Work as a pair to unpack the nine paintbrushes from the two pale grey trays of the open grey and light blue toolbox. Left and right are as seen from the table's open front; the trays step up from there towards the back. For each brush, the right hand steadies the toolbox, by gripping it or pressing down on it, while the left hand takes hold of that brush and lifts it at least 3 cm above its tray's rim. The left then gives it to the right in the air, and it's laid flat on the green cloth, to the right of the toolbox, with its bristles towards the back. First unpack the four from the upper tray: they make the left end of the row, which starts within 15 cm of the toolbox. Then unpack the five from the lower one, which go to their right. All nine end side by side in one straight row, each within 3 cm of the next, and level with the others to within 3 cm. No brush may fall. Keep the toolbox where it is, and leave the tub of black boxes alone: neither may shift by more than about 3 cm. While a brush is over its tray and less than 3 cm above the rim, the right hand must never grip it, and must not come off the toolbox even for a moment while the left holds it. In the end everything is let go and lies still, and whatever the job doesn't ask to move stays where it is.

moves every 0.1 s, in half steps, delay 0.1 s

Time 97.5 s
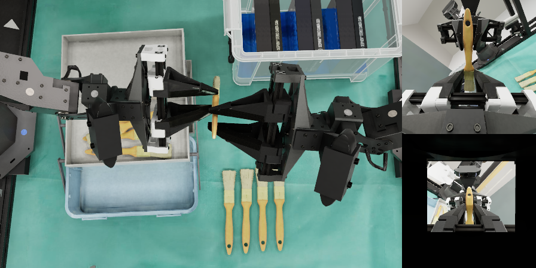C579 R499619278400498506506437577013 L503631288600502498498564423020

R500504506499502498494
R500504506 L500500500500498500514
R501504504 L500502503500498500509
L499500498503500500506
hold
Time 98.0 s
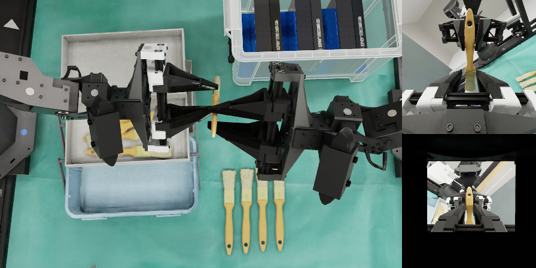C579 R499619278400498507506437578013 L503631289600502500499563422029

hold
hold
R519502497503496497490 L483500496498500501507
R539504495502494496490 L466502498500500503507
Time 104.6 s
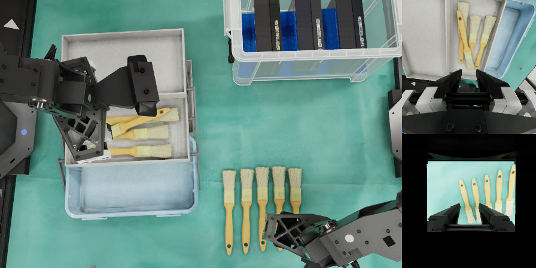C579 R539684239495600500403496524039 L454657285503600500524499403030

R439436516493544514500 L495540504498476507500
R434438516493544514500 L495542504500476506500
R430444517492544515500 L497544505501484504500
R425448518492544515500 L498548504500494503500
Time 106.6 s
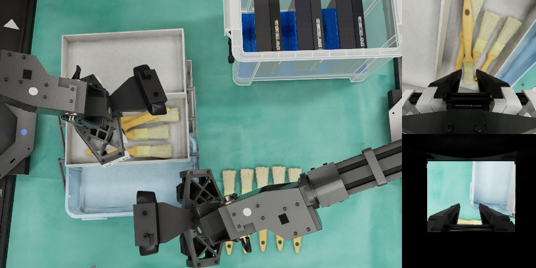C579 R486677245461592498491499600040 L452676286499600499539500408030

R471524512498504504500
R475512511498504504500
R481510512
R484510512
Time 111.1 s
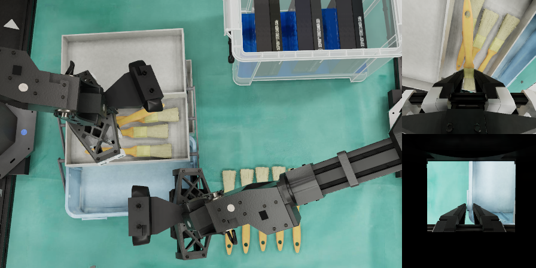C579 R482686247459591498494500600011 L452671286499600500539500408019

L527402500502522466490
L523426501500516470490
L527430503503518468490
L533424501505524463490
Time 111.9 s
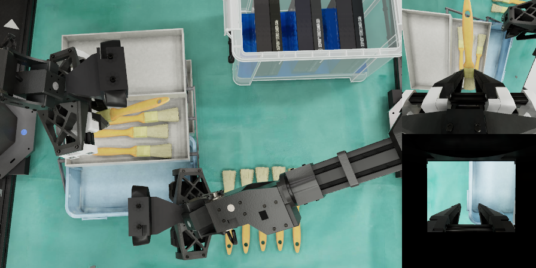C579 R482687247460591498494499600038 L458648286534594499513494401019

R529426509495486515500 L549436505513524454490
R532406512490478525500 L548444503513522457490
R522426513489484523500 L534462502510516469490
R523430520490488525508 L534470502510514472490
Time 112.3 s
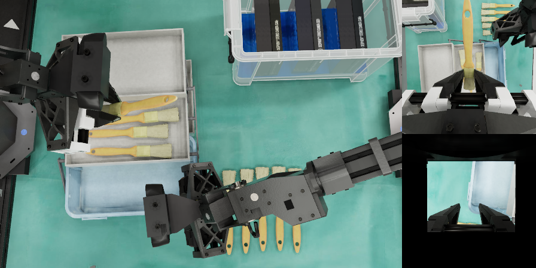C579 R488676248452587490483502598040 L466639287557582499497500400019

R528428523493486528508 L538472504513516470490
R524434519494486527505 L534474502510514472490
R525434523495488528500 L534474502512512471490
R531430526497490530500 L538474504515512468490
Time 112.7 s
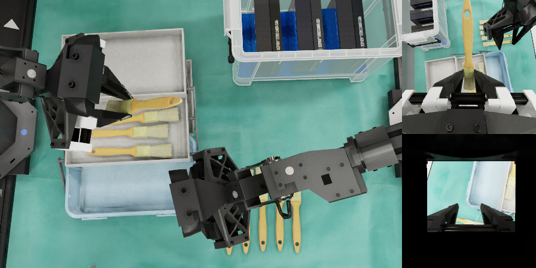C579 R492668251443580484474501597047 L471636287567574499491506401019

R525436523497492527500 L534478502513512472490
R527434527500494530500 L535480501515512471490
R529434530501492531500 L541480501518514469490
R527440527501494528500 L537480502516512473490
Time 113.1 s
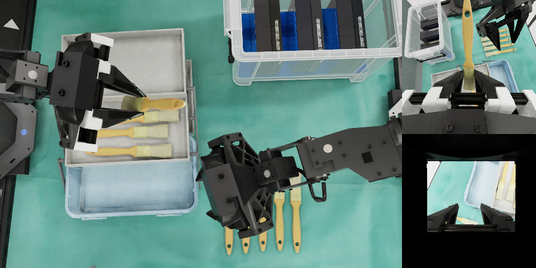C579 R497658255432570479467496594047 L476634287578563499485516402019

R528440532502496530500 L540484502517510471490
R529436533504498531500 L542486503518510469490
R522444528503498527500 L538488501516508473490
R525444531507500529500 L538488501517508471490
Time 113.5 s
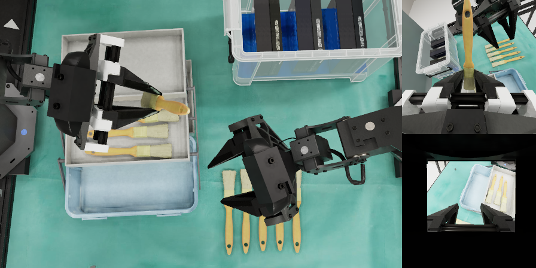C579 R502645260420555478464485592047 L483632288588547499483530406019

R526442536508502533500 L544488501521508466490
R519454528507502526500 L535490501516508473490
R519454531510502526500 L538490501519506473490
R520450535514504531500 L544490501522506467490
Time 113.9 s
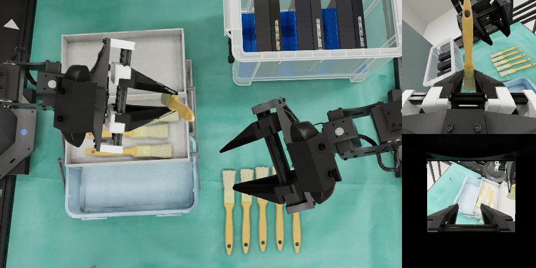C579 R506637264412544480467476591047 L488632288594535499484541410019

R519440539517506538500 L549488502527506461490
R516444542519510537500 L551490503525504459490
R510452536519512534500 L554490501524502460490
R505460533515514529500 L552490502521500466490
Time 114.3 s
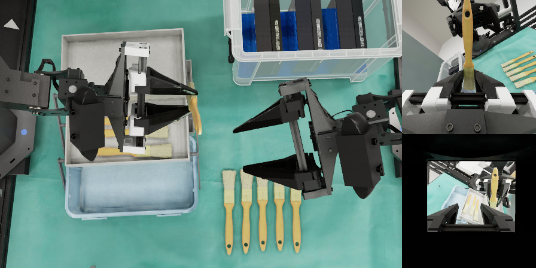C579 R509626270404525486476458587047 L496632288599515499491557418019

R501476523510510520500 L541490501513500475490
R497480518512512519500 L526484499507500483490
R495486515516512518500 L516476500504500489490
R492490509515512517500 L510476499502500493490
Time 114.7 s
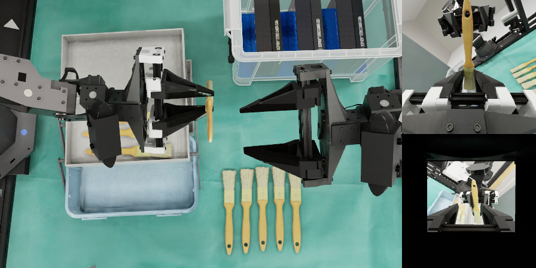C579 R510619275401509496491445583047 L501634288600504500497563423019

R488498505512510511500 L508476501502500493490
R484504500511508506500 L508476501502500493490
R482506500510508505500 L508476501502500493490
R480504499510506505500 L506482500
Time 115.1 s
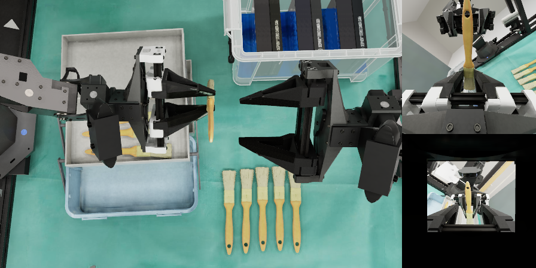C579 R508618277400503502500439579047 L502632288600503500498564423019

R479500497508506506500 L503492497
R482496497504504505500 L503494500
R486498493
R491502492
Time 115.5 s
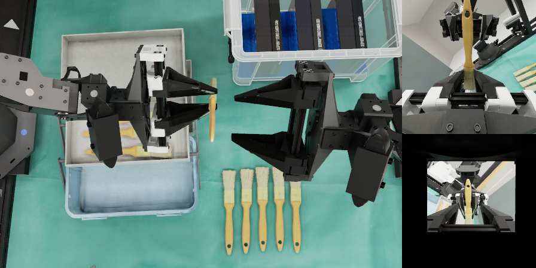C579 R507618278400500505504436577047 L502631288600502500499564423019

R491502492
R492502491
R492502491
R495500494
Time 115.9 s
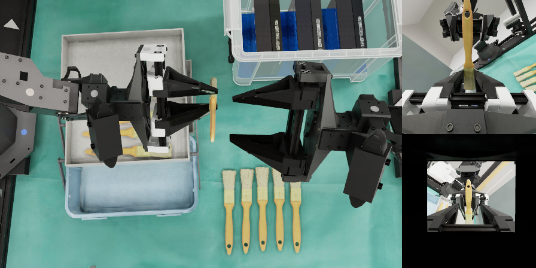C579 R506618277400500505504436577047 L503631288600501500499564423019

R497500497
hold
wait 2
R480500502500502503500
R460498503498504507500
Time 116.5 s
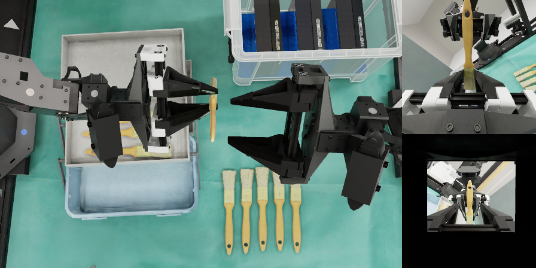C579 R505618277400500505504436577047 L503631288600501500499564423019

R459498504498504507500
R466498506
R481498509501502502460
R491498511500502500460
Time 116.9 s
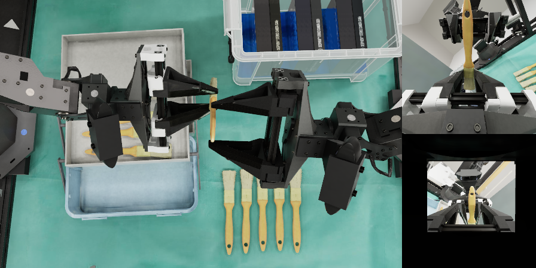C579 R499618275400497505506437577041 L503631288600501500499564423019

R498498513500504500472
R499504508500502500491
R499504508500502500494
R499504508500502500494
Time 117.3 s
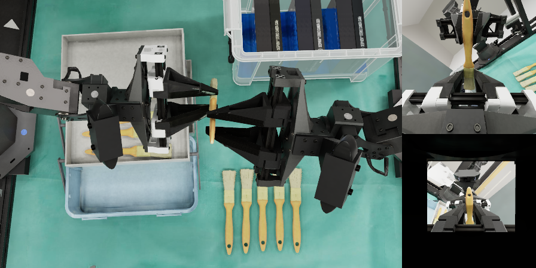C579 R498617276400496506507437577013 L503631288600502499498565424019

R501504507500502500494
R500502506 L498500501498500501514
R501504504 L498498501497500500510
R501502504 L498500501500500500507
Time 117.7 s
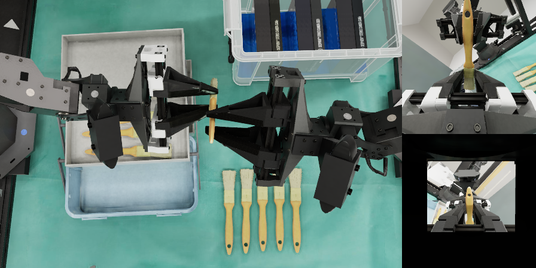C579 R498617276400496507508437577013 L503631289600502500499564423029

R501502504
hold
L499498496
R521506497502496496490 L482498497500502500507
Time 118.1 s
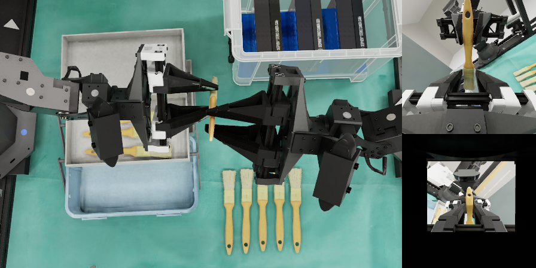C579 R498617277400496507508437577013 L503631289600502500499564423029

R539506493500494494490 L466498498498500501507
R553506485500484484490 L452508500492500518505
R558512478499476474490 L448516498485500532500
R558522473501472467490 L449522500480498541500
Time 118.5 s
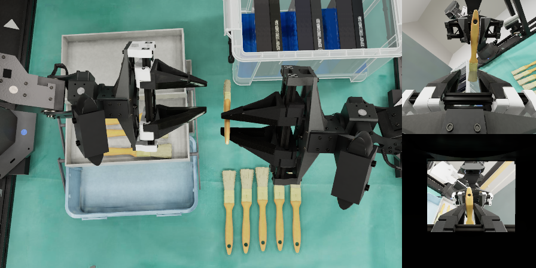C579 R506620275400505499496437577013 L496629288600508499495560420035

R556530472502472463490 L453526498479496545500
R554538468504474462490 L458526497479496545500
R555542465507474462490 L460518498477494544500
R556546461507474462490 L463516498479492543500
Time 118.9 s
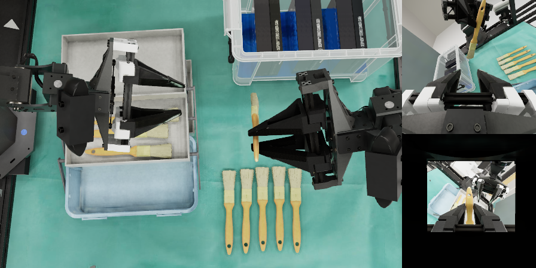C579 R514625271404524486473439575013 L489632289595530500484549414035

R555548460509474462490 L462514496480492544500
R554554458511474461490 L462516496485492543500
R552556457511474461490 L462518496485492543500
R551556449512472463490 L463518495482490543500
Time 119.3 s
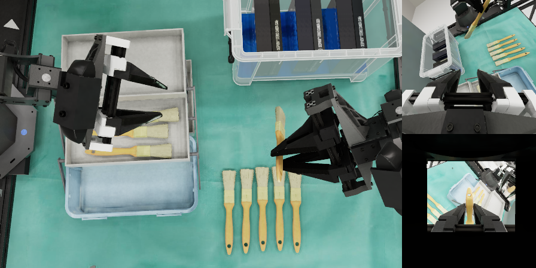C579 R523634265415547475450444566013 L482634289585553500479533408035

R552552447512472465490 L465518494482488543500
R532530461507482478490 L478514496490492528500
R528534462510482478490 L478516496491492529500
R531542459513480472490 L473520494491490535500
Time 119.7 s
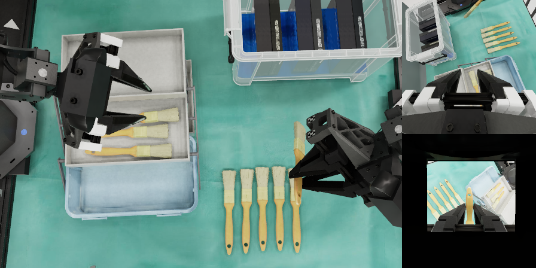C579 R531643259430564469432452555013 L476636288572569499480520404035

R525532465510482478490 L479516494493492528500
R528536462511482477490 L478520493492492531500
R531546459514480474490 L475524493491490535500
R525534465511482479490 L481520493493492528500
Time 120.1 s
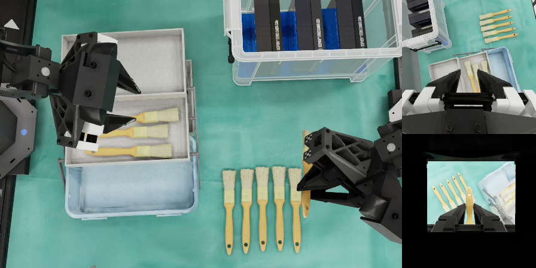C579 R537652254445577468419461544013 L471638288557582499485510402035

R524538463511482479490 L479520494494490529500
R528548462516480475490 L472522493494488535500
R523538466513484481490 L478520493495492528500
R523540466514482480490 L475522493495492531500
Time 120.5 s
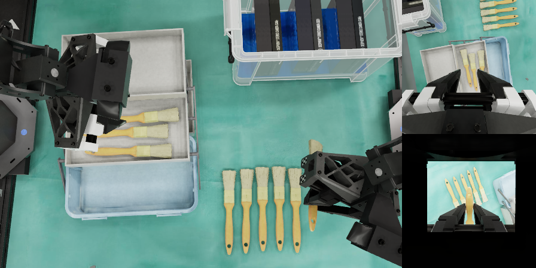C579 R541660250458585470412468535013 L467640287545590499491504401035

R523550466519480476490 L472526493495488537500
R520538472515484481490 L479520494497490530500
R522542470517484480490 L476522491498490531500
R523552469520482477490 L472524493498486537500
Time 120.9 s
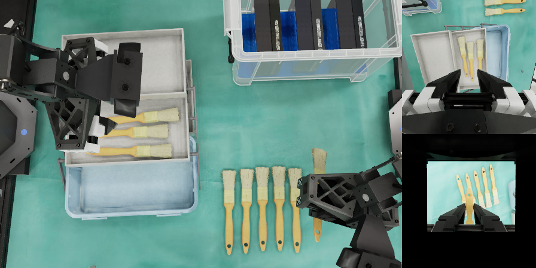C579 R545669246473593477405478523013 L462643287527596499499500400035

R519540473517486483490 L479522494498490528500
R519544473518484481490 L472526495500494524500
R519554473523482477490 L464532492500494524500
R522572473527482473490 L471528494500496521500
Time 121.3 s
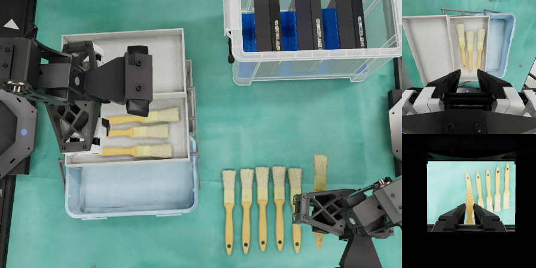C579 R548677243485598485402487515013 L459646286515599500505499400035

R519568476527482476490 L480524496500500516500
R515554481520486483490 L489520496501500510500
R511544485512490489490 L492518497501500507500
R505536488506494495490 L492516497501502507500
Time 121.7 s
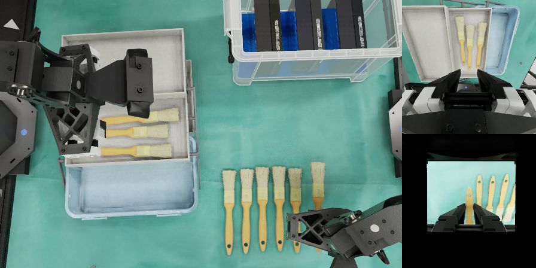C579 R551689240499600499400499506013 L457647286511599500507499400035

R504532489503494497490 L492516497501502507500
R504524489 L493512498501502507500
R504520489 L496508498
R506512492 L497504500
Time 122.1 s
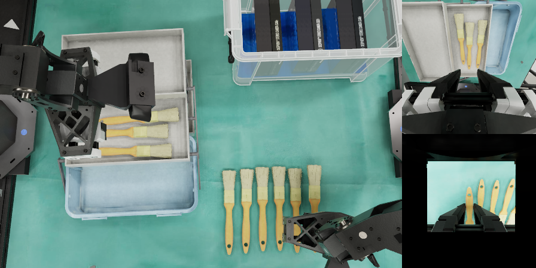C579 R551694239500600500400500505013 L456649286508600500506499400035

R509512495
R509514495
R510518496
R512518495
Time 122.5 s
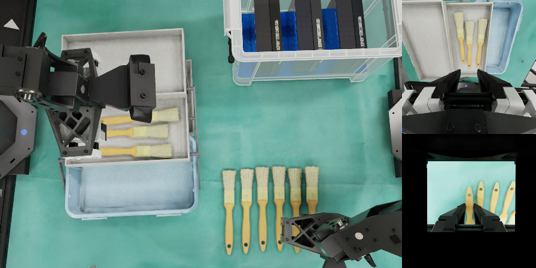C579 R550697239500600500400500505013 L456649286507600500506500400035

R512514495
R510508496
R510502496
R510500496
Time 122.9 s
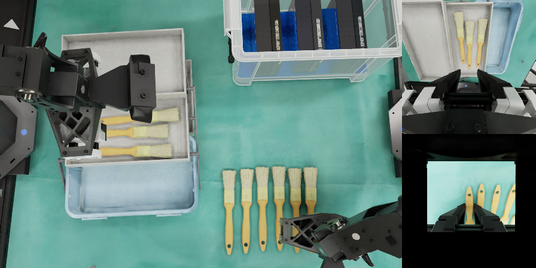C579 R550699239500600500400500505013 L456649286507600500506500400035

R510500496
R510500496
R509500498
R506500500
hold
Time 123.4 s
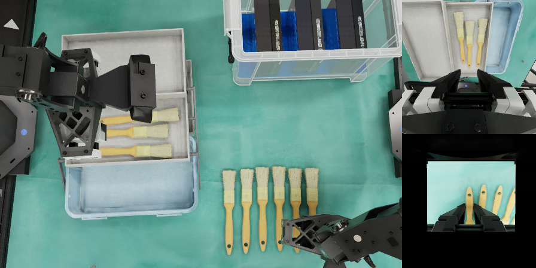C579 R551699239501600501400501504013 L456649286507600500506500400035

hold
hold
hold
R500498500500498500515
R500500500500500500515
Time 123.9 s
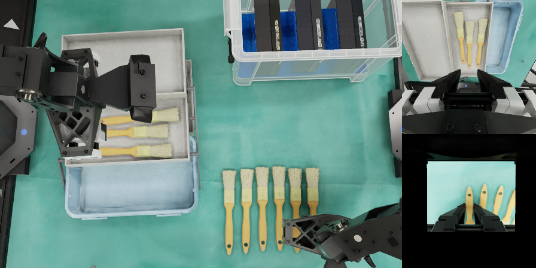C579 R552699239501600501400501503014 L456649286507600500506500400035

R500500500500500500513
hold
hold
hold
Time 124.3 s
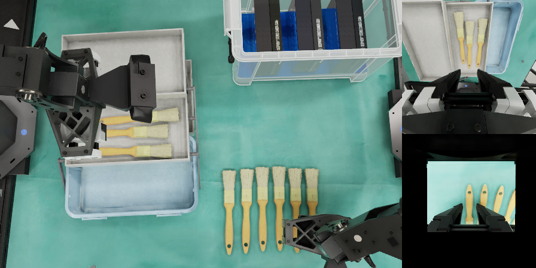C579 R552699239501600501400501503027 L456649286507600500506500400035

hold
R494482500 L500510500500500500487
R490464498 L497520500500500500487
R482440500498512507500 L496532501500500503492
R472424498496524511500 L494538500
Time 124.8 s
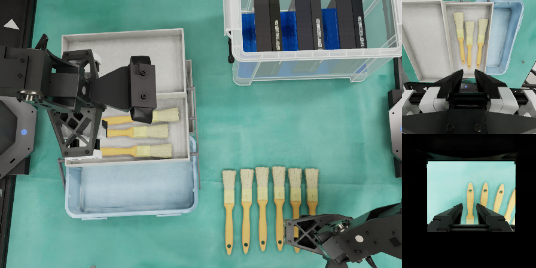C579 R552696239502600502400502504027 L456651286507600500506500400024

R460418503493536514513 L494544500500502506500
R451420505493540514513 L494548500499502508500
R440426510492544515508 L494554500499504511500
R434430513493546514500 L493560501499504511500
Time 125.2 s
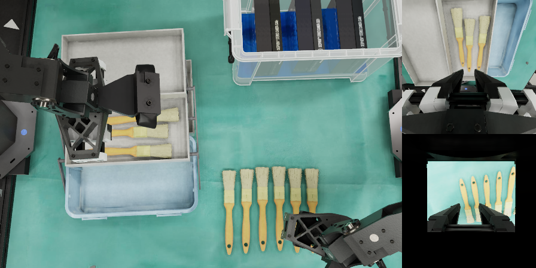C579 R547684239496600500403496523039 L455658286504600500506500400023

R426434512492546515500 L496560501499502508500
R423438512492546515500 L496556501
R418440513492546515500 L497548500
R415446516492546515500 L496546501
